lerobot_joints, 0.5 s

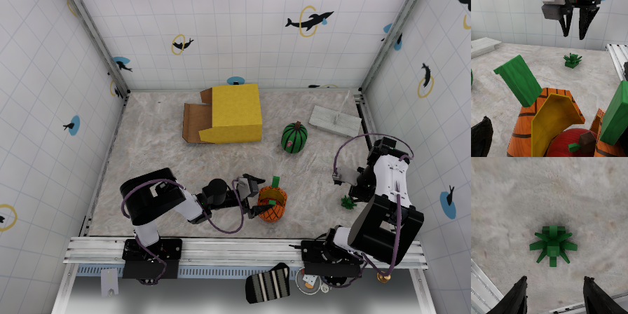R joints -24 75 52 -67 0 -92, 179 -392 97, -1 1 -100, 91 -41 -1, 43. L joints -60 104 24 71 19 1, 170 -81 115, 21 -97 -15, -98 -21 2, 92. Camera -165 -14 946, 50 4 -87, 2 -100 -3
{"right_j1.pos": -24.3, "right_j2.pos": 75.5, "right_j3.pos": 52.0, "right_j4.pos": -67.3, "right_j5.pos": -0.1, "right_j6.pos": -91.7, "right_grip.pos": 47, "left_j1.pos": -59.8, "left_j2.pos": 104.4, "left_j3.pos": 24.5, "left_j4.pos": 70.9, "left_j5.pos": 18.9, "left_j6.pos": 1.0, "left_grip.pos": 100}

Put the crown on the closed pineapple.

{"right_j1.pos": -24.3, "right_j2.pos": 75.5, "right_j3.pos": 52.0, "right_j4.pos": -67.3, "right_j5.pos": -0.1, "right_j6.pos": -91.7, "right_grip.pos": 48, "left_j1.pos": -54.4, "left_j2.pos": 109.0, "left_j3.pos": 31.1, "left_j4.pos": 69.9, "left_j5.pos": 36.9, "left_j6.pos": 3.2, "left_grip.pos": 100}
